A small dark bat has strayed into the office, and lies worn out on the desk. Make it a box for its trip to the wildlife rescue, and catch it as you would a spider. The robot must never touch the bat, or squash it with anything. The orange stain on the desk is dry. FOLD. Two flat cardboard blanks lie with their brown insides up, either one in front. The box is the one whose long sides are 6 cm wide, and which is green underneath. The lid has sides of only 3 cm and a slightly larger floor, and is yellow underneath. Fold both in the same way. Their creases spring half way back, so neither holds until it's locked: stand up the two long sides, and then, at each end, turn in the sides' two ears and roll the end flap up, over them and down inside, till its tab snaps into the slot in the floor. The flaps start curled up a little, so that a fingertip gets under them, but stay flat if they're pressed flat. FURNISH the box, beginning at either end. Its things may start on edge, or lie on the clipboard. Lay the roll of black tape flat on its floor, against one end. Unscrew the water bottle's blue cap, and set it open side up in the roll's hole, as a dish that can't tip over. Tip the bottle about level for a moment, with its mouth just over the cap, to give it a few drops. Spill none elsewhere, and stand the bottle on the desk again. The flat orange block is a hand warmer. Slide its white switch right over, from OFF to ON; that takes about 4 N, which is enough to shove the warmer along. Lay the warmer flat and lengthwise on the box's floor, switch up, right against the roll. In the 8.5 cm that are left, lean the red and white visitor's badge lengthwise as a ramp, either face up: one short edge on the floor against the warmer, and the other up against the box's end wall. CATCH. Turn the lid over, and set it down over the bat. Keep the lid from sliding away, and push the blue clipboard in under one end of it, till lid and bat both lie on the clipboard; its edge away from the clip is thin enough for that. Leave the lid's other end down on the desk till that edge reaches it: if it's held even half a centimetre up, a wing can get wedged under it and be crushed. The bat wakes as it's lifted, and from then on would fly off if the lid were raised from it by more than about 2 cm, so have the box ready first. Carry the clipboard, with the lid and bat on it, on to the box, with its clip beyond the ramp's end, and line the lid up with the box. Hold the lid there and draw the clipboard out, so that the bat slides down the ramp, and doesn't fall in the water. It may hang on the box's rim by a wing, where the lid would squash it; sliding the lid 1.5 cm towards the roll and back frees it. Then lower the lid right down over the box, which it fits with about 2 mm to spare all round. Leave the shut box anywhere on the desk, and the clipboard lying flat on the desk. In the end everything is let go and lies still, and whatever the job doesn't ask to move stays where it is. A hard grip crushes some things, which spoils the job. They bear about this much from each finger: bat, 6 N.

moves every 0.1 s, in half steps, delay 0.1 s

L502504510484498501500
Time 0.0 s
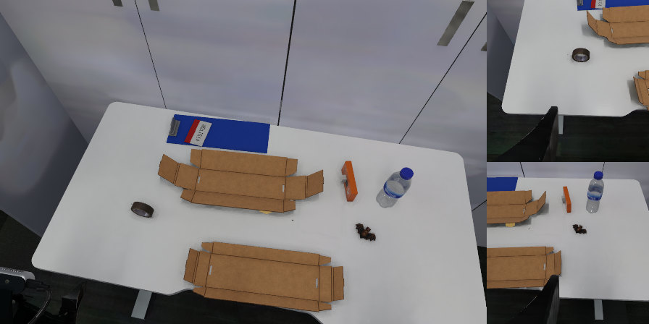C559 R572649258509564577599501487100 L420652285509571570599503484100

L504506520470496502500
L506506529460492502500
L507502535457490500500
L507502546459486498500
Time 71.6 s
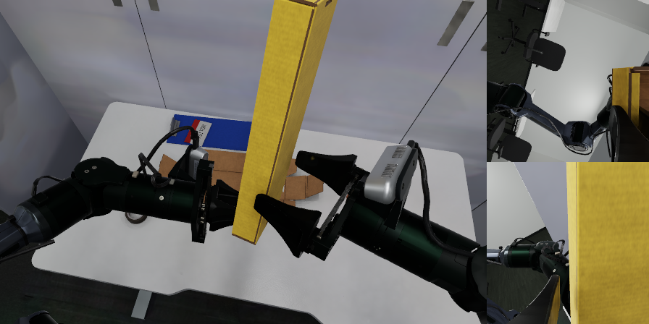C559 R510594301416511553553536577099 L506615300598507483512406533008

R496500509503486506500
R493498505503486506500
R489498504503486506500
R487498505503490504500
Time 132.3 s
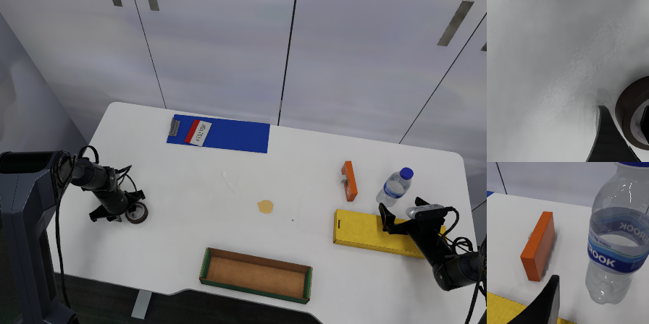C559 R603719351482539590598502518099 L416737349503600498588499547030

L506510501500500500495
L506506501500502500490
L506504501500502500490
L506504499500502500490
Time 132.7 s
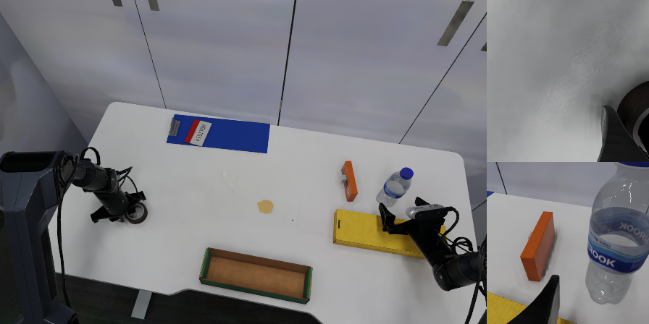C559 R603719351482539590598502518099 L416738349502600498588499547019

L506504499500502500492
L506502499500502500493
L504502499500500500494
L504502499500500498495
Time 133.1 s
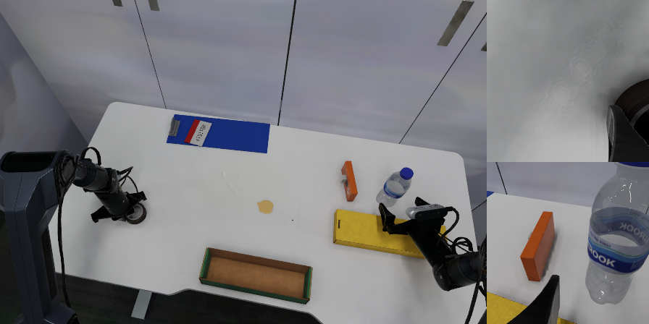C559 R603719351482539590598502518099 L417738349502600498588499547012

L504502499500500498495
L502472498500500500505
L502442498
L528410485502504500500
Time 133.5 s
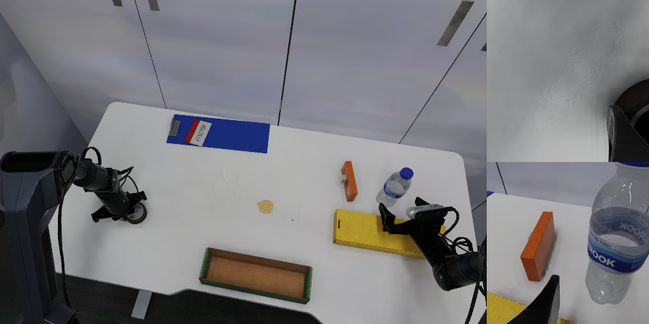C559 R603719351482539590598502518099 L417737350502600499589498546012

L550392472502506500500
L572392460502510498500
L581398454502512498500
L579420454500512498500
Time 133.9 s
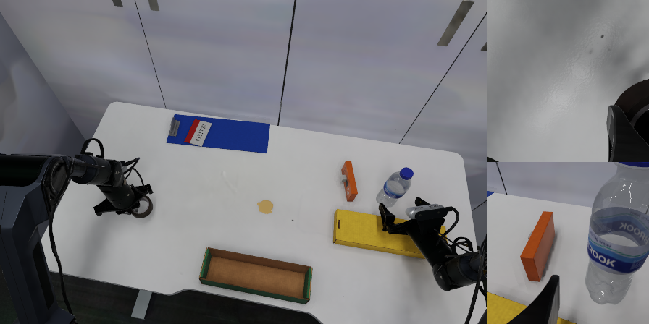C559 R603719351482539590598502518099 L426721347503600502591496541012

L575442455498512498500
L569456456496512501500
L541470468496508501500
L543480467496510501500
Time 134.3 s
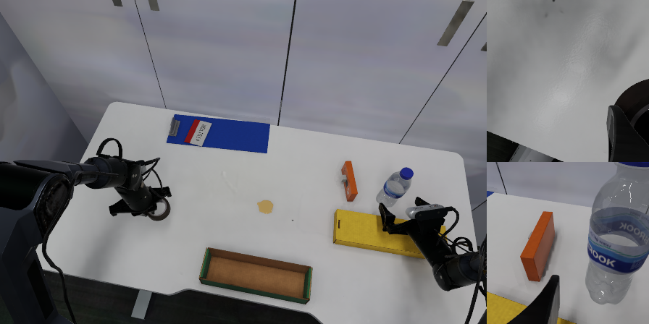C559 R603719351482539590598502518099 L440713342504600502594495533012

L552486464494514501500
L567486457492518501500
L545488467494512503500
L545488471494512503500
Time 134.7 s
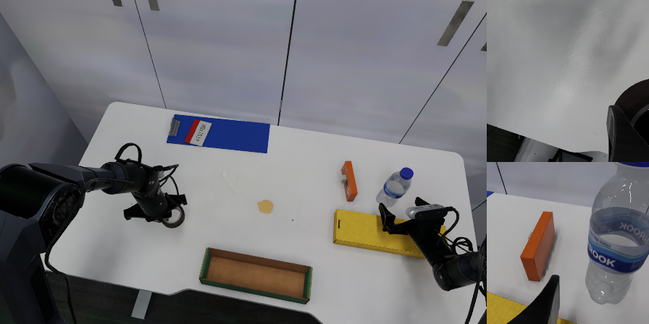C559 R603719351482539590598502518099 L450712337504600499597496525012

L554488473496514503500
L569488469496518503500
L547492479496512503500
L547494477496510503500
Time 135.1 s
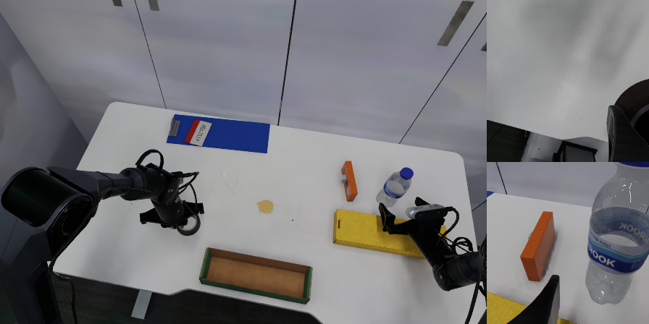C559 R603719351482539590598502518099 L461711332503600497599497516012

L554496472496512503500
L569496467496516503500
L546496475496512503500
L547494477496510503500
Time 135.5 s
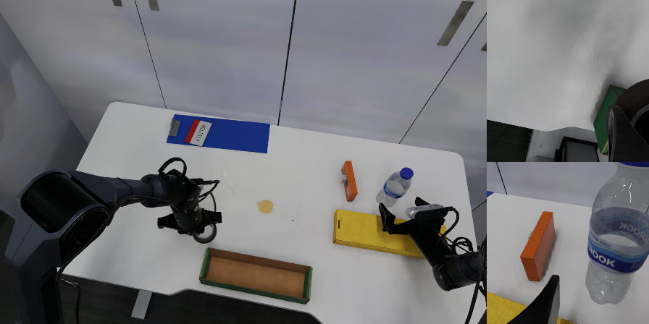C559 R603719351482539590598502518099 L471711328502600496600498507012

L554494473496512503500
L567494467498514502500
L546496475498510502500
L547496477498508502500
